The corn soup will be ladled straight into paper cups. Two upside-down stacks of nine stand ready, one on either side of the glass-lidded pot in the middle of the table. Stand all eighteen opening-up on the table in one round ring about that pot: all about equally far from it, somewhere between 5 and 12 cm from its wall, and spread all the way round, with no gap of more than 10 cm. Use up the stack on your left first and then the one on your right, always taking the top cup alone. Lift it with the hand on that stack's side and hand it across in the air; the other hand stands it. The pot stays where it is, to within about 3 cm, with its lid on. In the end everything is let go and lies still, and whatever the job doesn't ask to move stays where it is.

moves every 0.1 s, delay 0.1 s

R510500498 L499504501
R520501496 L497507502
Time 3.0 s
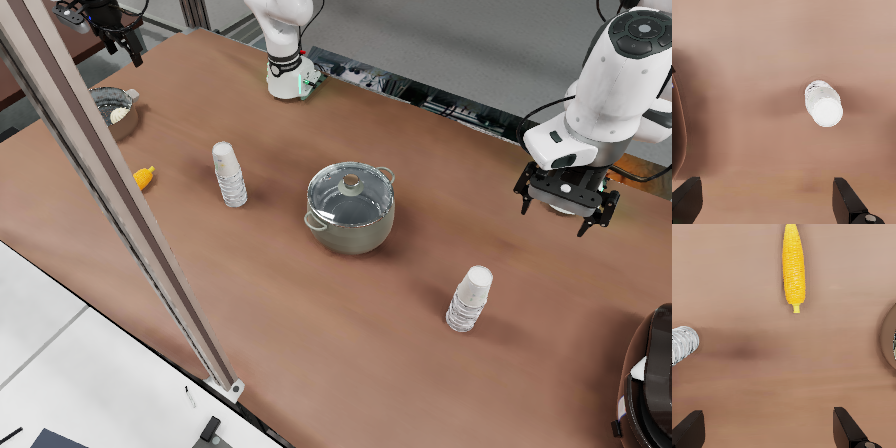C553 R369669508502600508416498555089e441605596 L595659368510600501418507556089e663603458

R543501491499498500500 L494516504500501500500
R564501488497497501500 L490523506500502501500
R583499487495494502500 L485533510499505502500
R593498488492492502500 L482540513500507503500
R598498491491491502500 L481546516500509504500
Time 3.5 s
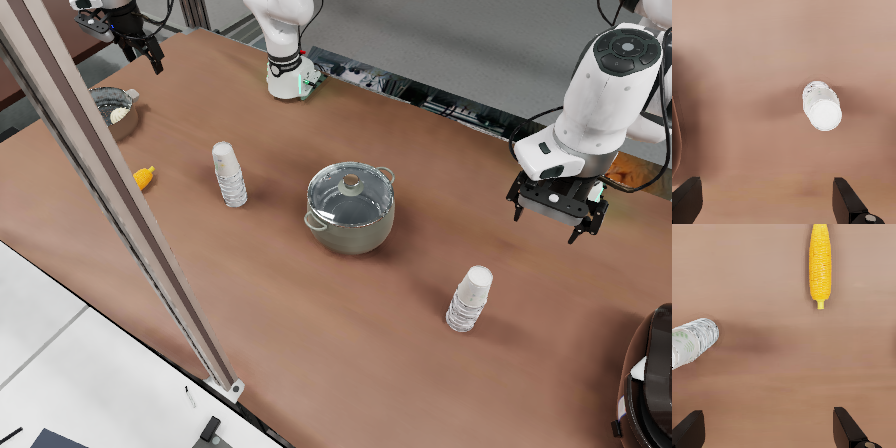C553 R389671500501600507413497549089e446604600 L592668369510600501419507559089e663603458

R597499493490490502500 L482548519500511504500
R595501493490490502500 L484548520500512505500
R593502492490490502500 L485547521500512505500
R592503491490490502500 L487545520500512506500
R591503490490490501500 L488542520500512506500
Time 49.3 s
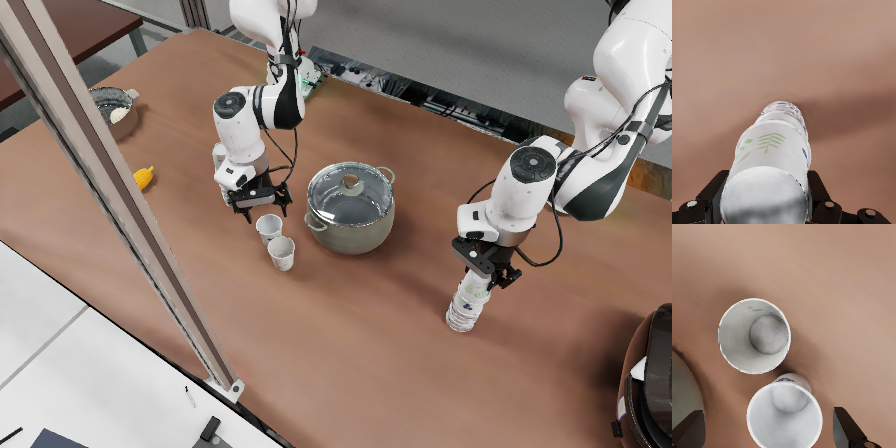C553 R457735433518598491403517485089e453631554 L581713377501600500437501578056e659605456

R513455527492504475500 L458443542512501521490
R516458526491504475500 L452462546515502526490
R518458525491505475500 L453473545517502528490
R519459525491505476500 L455478543517502529490
R518460525491506477500 L457479542517502530490
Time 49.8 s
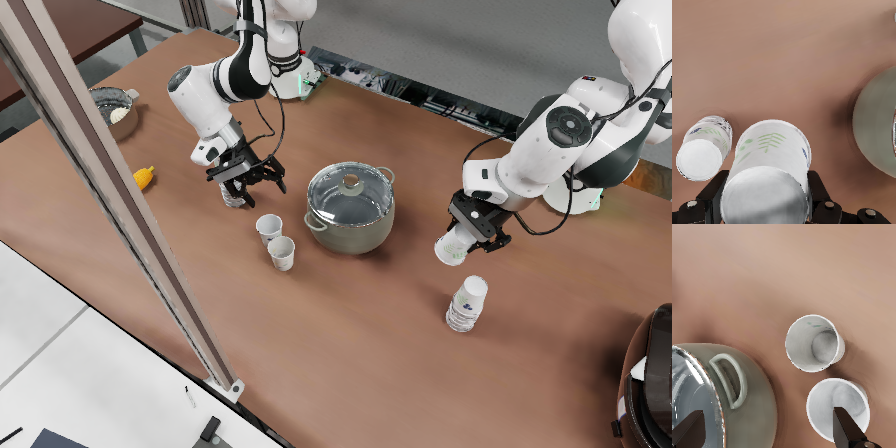C553 R462719436551583478414549486089e445622562 L564697391474595518440469574056e663602462

R520460527491505477500 L459480541516501530490
R521461528491505476500 L459479541515500530490
R522462530492505476500 L459480541515500530490
R522462530492505476500 L459480541515499531490
R523463530492505476500 L459481540515499531490
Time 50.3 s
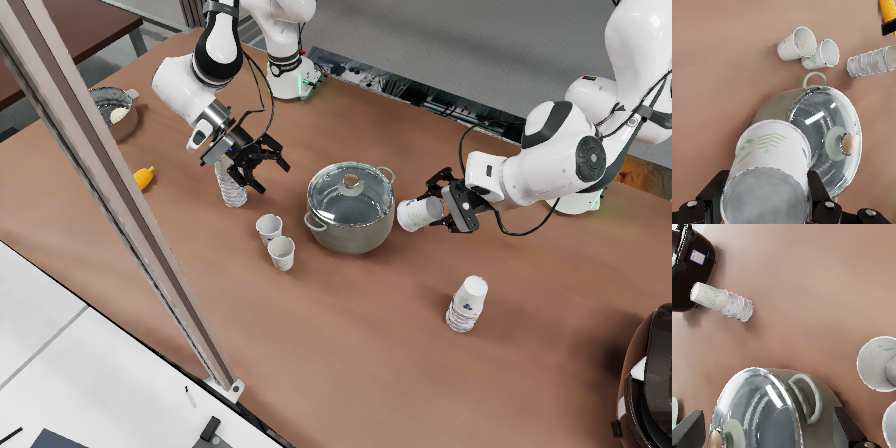C553 R469705437573558464434573484089e442617570 L546690406443572539459434563056e663602462

R524464530492505476500 L459483538515498530490
R525465530492505476500 L459484537515498530490
R526467530492505476500 L457486535515498529490
R526468529493505477500 L456489533516498529490
R526470528493505478500 L455490532516498529490
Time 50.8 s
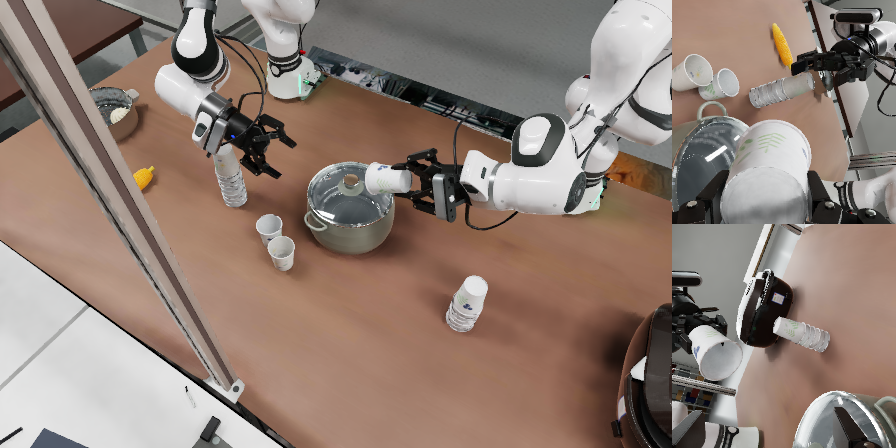C553 R478691440585525454461589476089e441614574 L530682421422537550488412546056e660603460

R527472527494505481500 L455492530514498527490
R528473526495504483500 L455494529513497524490
R528477524497503488500 L457495526509497519490
R528479522498503492500 L458495523507497514490
R524486519500502496500 L464494515503497509490
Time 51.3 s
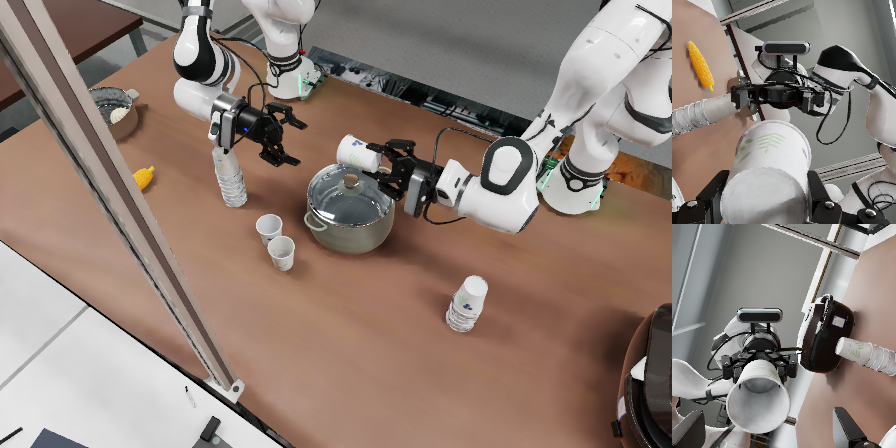C553 R487680442586501449481593469089e442613576 L515680435417506555513405530056e652607455

R521491517 L470494509502497506490
R514497517 L480496501500496505490
R509501516 L487498495499495503490
R505503516502502501500 L491501493499495503490
R504504516502502501500 L492501493499495502490
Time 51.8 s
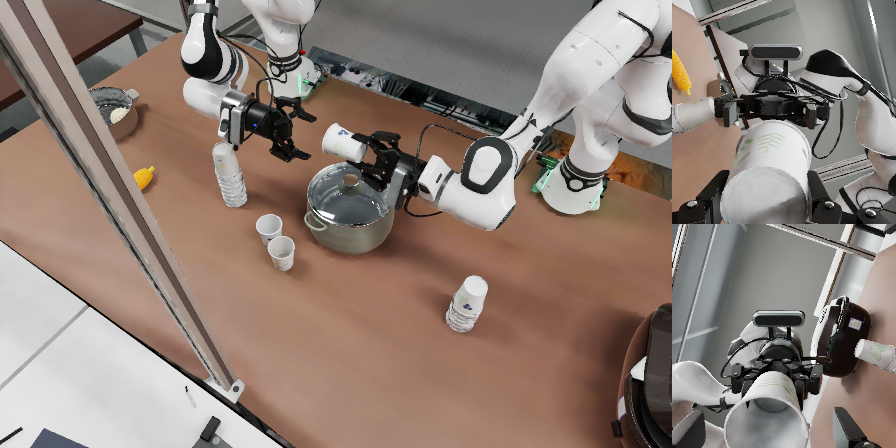C553 R491677442586498449484593468089e444612578 L510678439417502556517405527056e649608453

R505504516502502502500 L493501493499495502490
R504504513502501502500 L493502493499495502490
R503504509 L494503495499496501490
R501503505 L496503498
R499503500 L498502499
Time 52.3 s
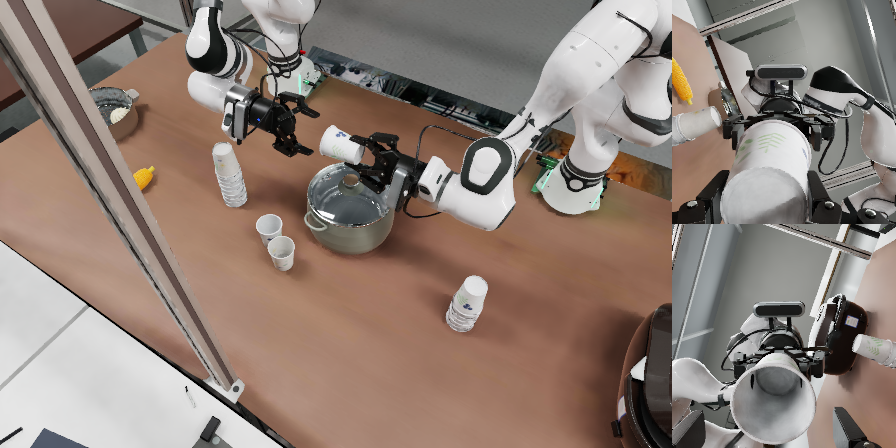C553 R493677447585500448481594470089e445610581 L508679437415501553517406529056e648609453

R498503498 L499500500
R498502496
R500501496
R501501497
R501501497
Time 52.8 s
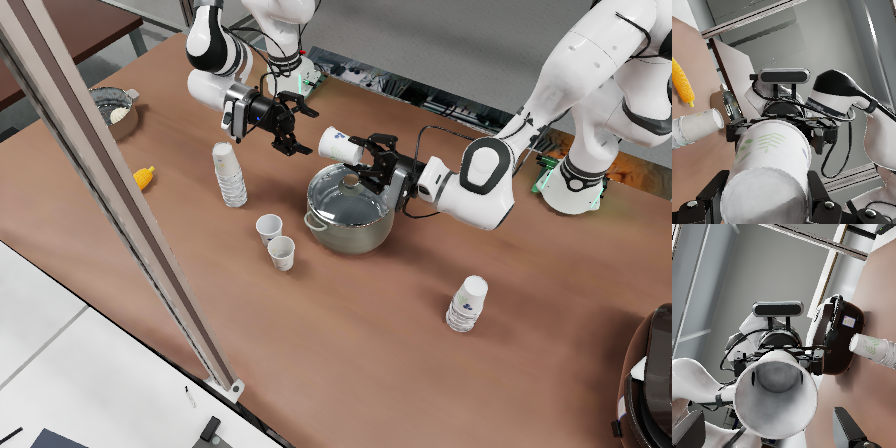C553 R492678447585501448481594470089e446609582 L508679437415501552517406529056e648609453

R501501497
R500501496
R500501496
R500500496
R500499496
R500498497
R500498498
hold
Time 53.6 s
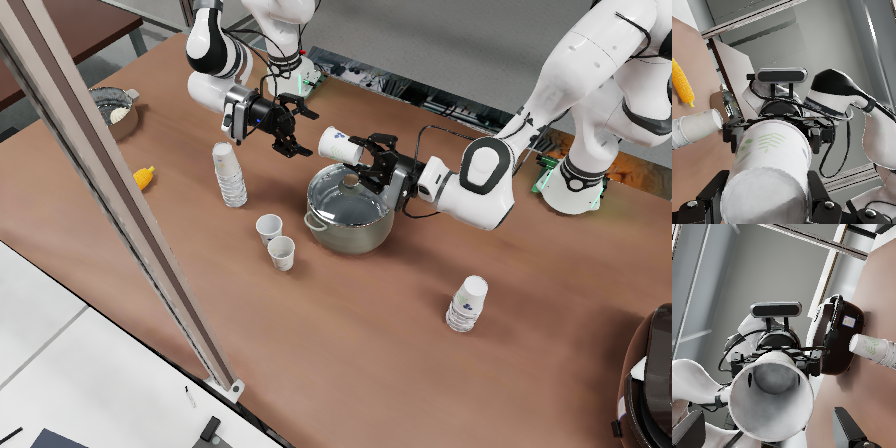C553 R492678446585500448482594470089e445610581 L508679437415501552517406529056e648609453

hold
R501499502
R501499502
R506500499
R511501496
R516501492
R517502489
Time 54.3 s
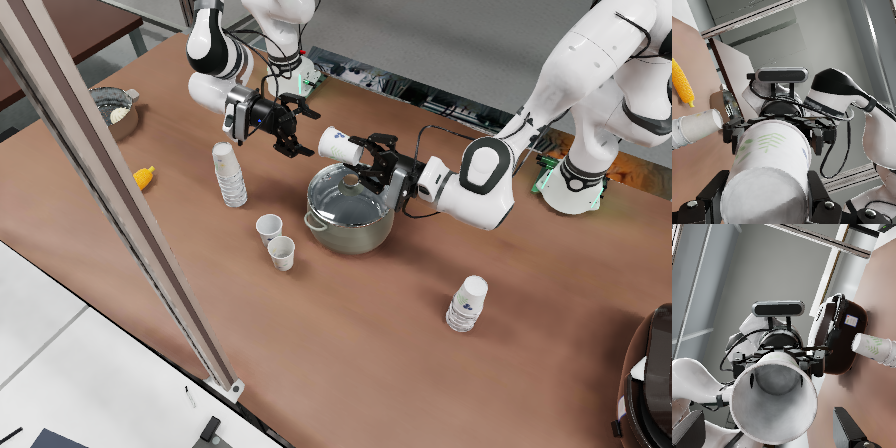C553 R495678446586500449482594470089e446610580 L508679437415501552517406529056e648609453

R517502486
R515503486
R513502486
R511502487
R506502490
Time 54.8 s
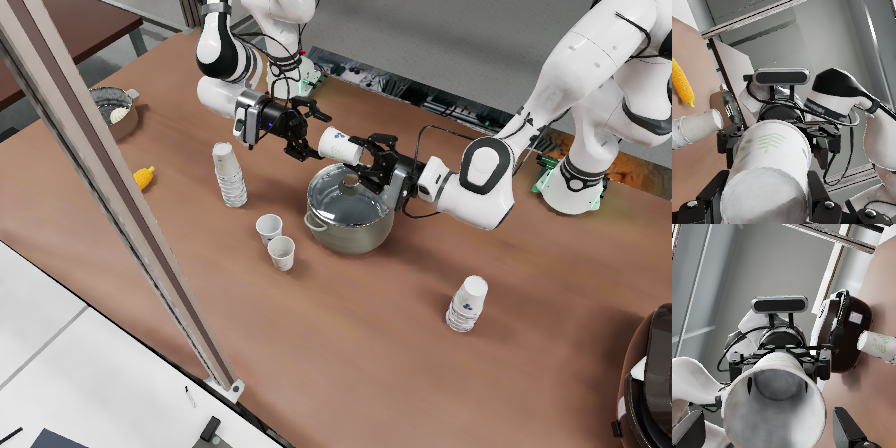C553 R501678443586499450483594470089e446611578 L508679437415501552517406529056e648609453

R502502493
R500502494
R499502495
R499502496
R499502496
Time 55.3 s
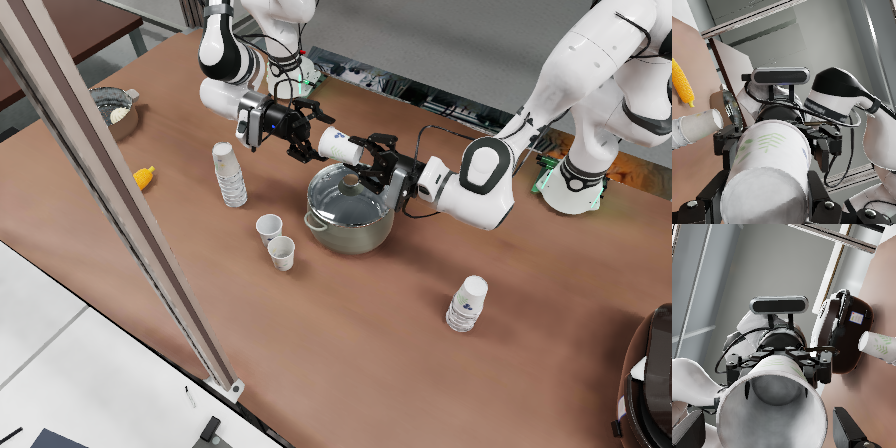C553 R502678442586499449483594470089e446612577 L508679437415501552517406529056e648609453

R499501497
R500500498
hold
hold
hold
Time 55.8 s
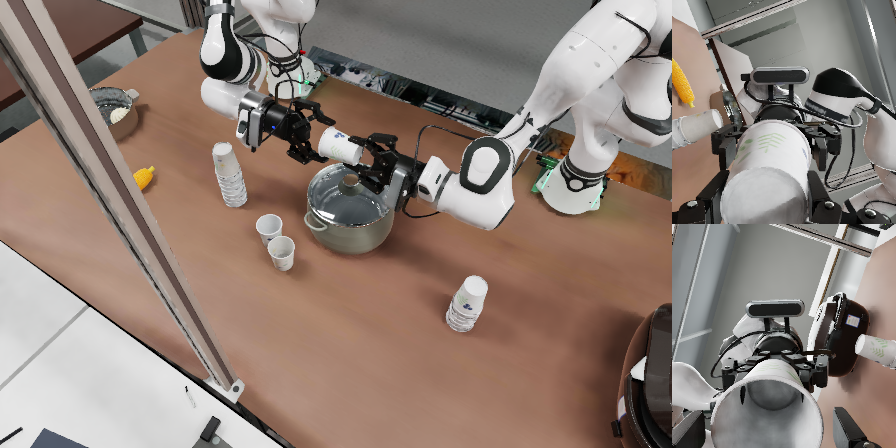C553 R502678441586500448482594471089e446612577 L508679437415501552517406529056e648609453

hold
R499500500500500500460
R499500500500500500460
R499500500500500500460
R499500501500500500460
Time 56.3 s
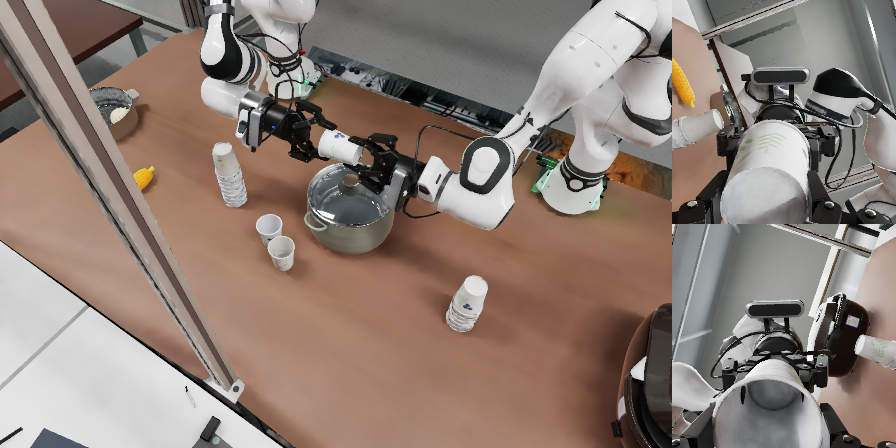C553 R502678441585500448482594471073e446612577 L508679437415501552517406529056e648609453

R499500501500500500460
R499500501500500500460
L501500501500501500534
L501500501500501500534
R492500505 L508500496500501500534
